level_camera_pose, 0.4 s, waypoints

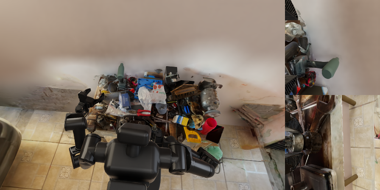R 122 1179 413, 1 77 63, -100 -6 8, 41. L -327 1017 663, 31 27 91, 95 1 -32, 105. Camera 1258, 2 85 53, 100 -2 0
R531795353501577563400494508041 L418754416531527591595501468105

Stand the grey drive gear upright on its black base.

R530800350501574568400499502000
